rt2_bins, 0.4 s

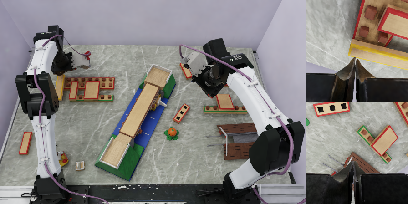R 325 -224 202, 36 14 -92, 72 -67 18, 0. L 518 378 66, 19 -2 -98, -96 -22 -18, 0. Camera -189 9 974, 52 -4 -85, -2 -100 3

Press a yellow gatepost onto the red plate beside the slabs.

0 128 128 128 128 128 128 255 128 128 128 128 128 128 255
